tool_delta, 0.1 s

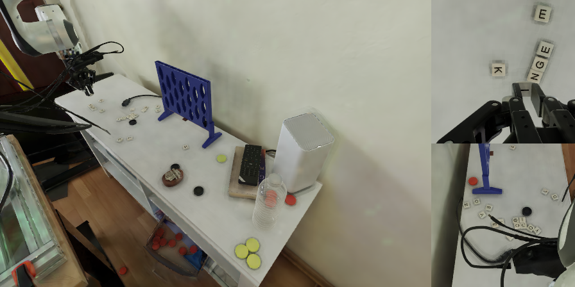R -601 507 885, -2 100 1, -48 0 -88, 17. Camera 569, -2 69 72, 100 3 0

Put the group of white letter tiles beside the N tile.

R484513510500502517483
